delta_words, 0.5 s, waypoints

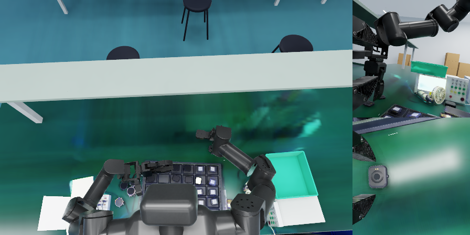R 229 1384 424, 0 100 0, 20 0 98, 56. L -33 1201 268, 99 0 16, 2 99 -17, 51. Camera 1410, 0 91 42, 100 1 0

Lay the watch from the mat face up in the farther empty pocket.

R left 7 down 3 ccw 3 open 1 L right 0 open 1
